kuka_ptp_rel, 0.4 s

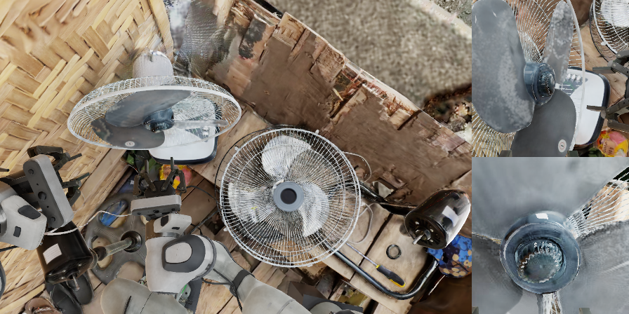R joints 60 14 9 -104 -94 132 112, 413 354 431, 91 31 -29, 32 -95 1, 68. L joints -11 -43 26 -101 0 88 75, 345 455 699, 49 -22 -85, -81 -48 -34, 39. Camera 330 120 1469, 14 3 -99, 22 -98 0

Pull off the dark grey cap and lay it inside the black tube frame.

R: PTP_REL {A1 0.10, A2 0.01, A3 -0.16, A4 0.04, A5 0.01, A6 0.05, A7 0.04}
R: GRIP(68.2)
L: PTP_REL {A1 0.27, A2 0.20, A3 -0.11, A4 0.09, A5 -0.19, A6 -0.01, A7 0.13}
L: GRIP(39.5)
